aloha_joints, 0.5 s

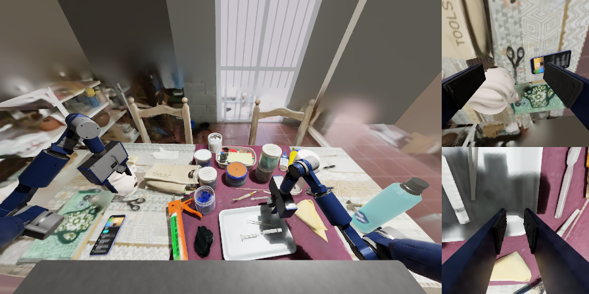R joints -65 74 66 -99 24 112 -67, 464 -262 43, 6 0 -100, 100 7 6, 24. L joints -130 -62 117 -102 -46 121 64, 508 440 197, 1 0 -100, -99 16 -1, 86. Torso joints 554. Base. Camera 115 1 719, 78 0 -63, 0 -100 1
[-2.262, -1.087, 2.048, -1.774, -0.801, 2.120, 1.110, 1.00, -1.130, 1.293, 1.159, -1.721, 0.423, 1.949, -1.175, 0.28, 0.554, 0.000, 0.000, 0.000]

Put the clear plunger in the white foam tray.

[-2.262, -1.087, 2.048, -1.774, -0.801, 2.120, 1.110, 1.00, -1.008, 1.559, 1.366, -1.331, 0.116, 1.854, -1.461, 0.25, 0.554, 0.000, 0.000, 0.000]
